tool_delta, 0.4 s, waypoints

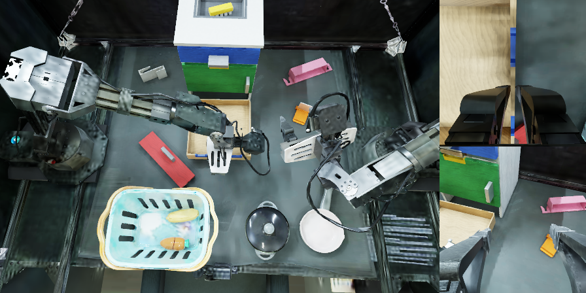R 173 544 270, -22 39 89, 96 -6 27, 64. L -14 724 230, 2 100 -1, -3 -1 -100, 5. Camera 777, -1 94 34, 100 1 0

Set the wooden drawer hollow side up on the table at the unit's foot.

R499501498501500498501 L502488508499500498495
